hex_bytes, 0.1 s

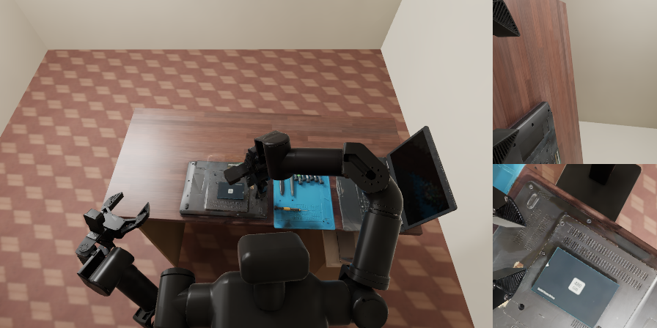R 21 1034 515, -8 100 -4, -49 0 87, 51. L -398 976 465, 35 25 90, 93 1 -37, 103. Camera 1098, -1 85 52, 100 1 0

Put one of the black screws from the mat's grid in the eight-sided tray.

7A37B280080C7E4728A31800800800800800800000
